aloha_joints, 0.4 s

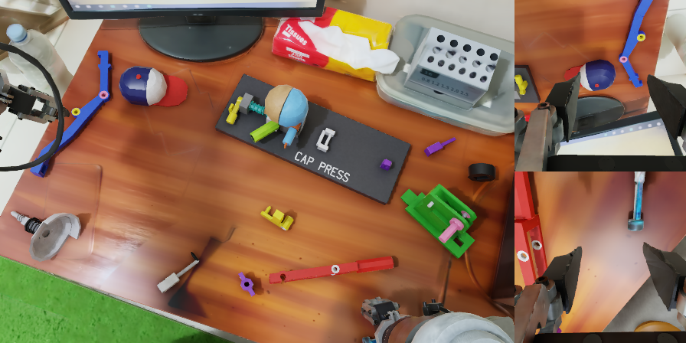R joints -18 31 -31 131 152 33 85, 291 -158 69, 7 10 -99, -86 -50 -11, 49. L joints 76 50 -18 -113 43 -28 2, 431 387 208, 31 -4 -95, 11 99 -1, 55. Camera 240 4 842, 29 10 -95, 32 -95 0
[1.327, 0.879, -0.307, -1.980, 0.759, -0.494, 0.034, 0.60, -0.321, 0.544, -0.547, 2.282, 2.656, 0.584, 1.487, 0.53]

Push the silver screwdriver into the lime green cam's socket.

[1.338, 0.914, -0.290, -1.980, 0.747, -0.470, 0.004, 0.60, -0.284, 0.550, -0.597, 2.251, 2.677, 0.600, 1.523, 0.55]
